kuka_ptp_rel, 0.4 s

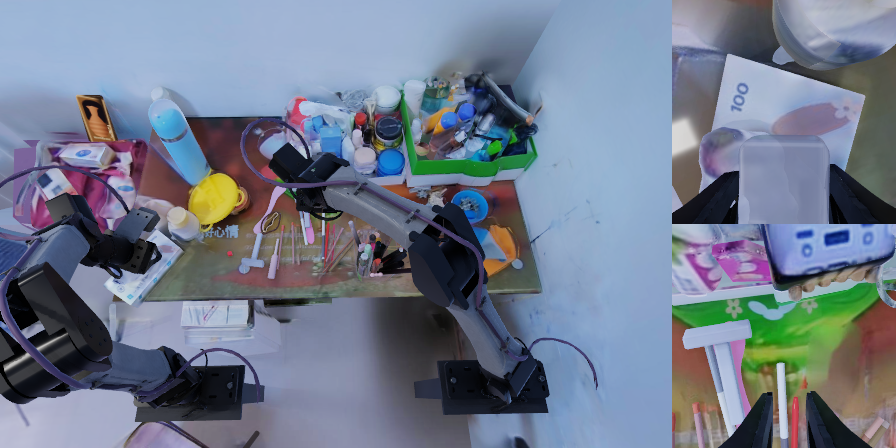R joints 47 136 118 -58 19 48, 392 32 85, 40 -6 -91, -6 -100 4, 17. L joints 32 92 51 -39 15 51, 275 429 61, 28 -13 -95, -36 -93 3, 41. Camera -23 13 854, 42 -1 -91, -2 -100 0

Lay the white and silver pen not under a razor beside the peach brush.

R: PTP_REL {A1 0.04, A2 1.06, A3 -2.76, A4 3.65, A5 0.03, A6 0.53}
R: GRIP(15.2)
L: PTP_REL {A1 -0.19, A2 -0.28, A3 -0.02, A4 -0.01, A5 -0.13, A6 0.01}
L: GRIP(27.9)
